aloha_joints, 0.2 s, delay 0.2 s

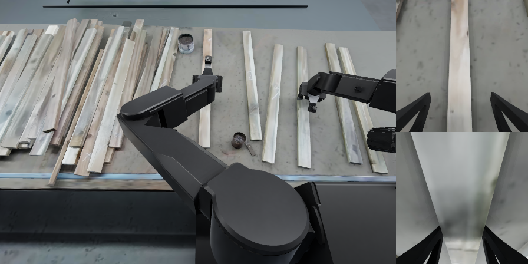R joints -69 27 100 -67 68 49 -38, 552 -224 20, 21 -5 -98, 22 98 0, 48. L joints 60 -41 -84 86 82 42 -29, 577 247 94, 65 -3 -76, -4 -100 0, 80. Camera -3 277 752, 45 1 -89, 1 -100 -1
[1.054, -0.709, -1.461, 1.493, 1.435, 0.741, -0.514, 0.80, -1.212, 0.479, 1.746, -1.166, 1.194, 0.850, -0.662, 0.48]

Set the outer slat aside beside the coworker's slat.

[1.054, -0.709, -1.461, 1.493, 1.435, 0.741, -0.514, 0.81, -1.251, 0.510, 1.744, -1.236, 1.195, 0.896, -0.689, 0.05]
